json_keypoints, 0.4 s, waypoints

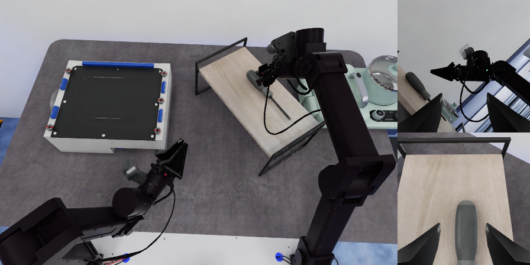R 525 -201 240, 57 40 -72, 55 -83 -2, 46. L 265 40 256, 72 -58 37, -61 -28 74, 42. Camera -6 6 861, 45 -1 -89, 0 -100 1
{"right": {"points": [457.3, -248.6, 326.4, 507.3, -173.8, 240.6, 543.6, -228.3, 239.2]}, "left": {"points": [178.6, 109.4, 210.7, 246.6, 31.3, 278.7, 284.3, 48.6, 232.5]}}

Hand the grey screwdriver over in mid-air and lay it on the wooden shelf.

{"done": true}
